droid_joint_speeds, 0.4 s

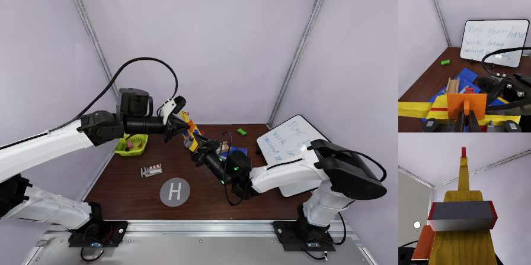R joints 74 97 49 67 30 103, 212 25 309, 71 64 29, -6 46 -89, 44. L joints -54 74 78 -25 8 13, 223 50 363, 43 -83 -36, -90 -40 -15, 5. Camera -171 0 651, 78 1 -63, 0 -100 -1

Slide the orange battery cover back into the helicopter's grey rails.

[0.00, 0.00, 0.00, 0.00, 0.00, 0.00, 1.00, -0.01, 0.00, 0.00, 0.00, 0.00, 0.00, 0.98]
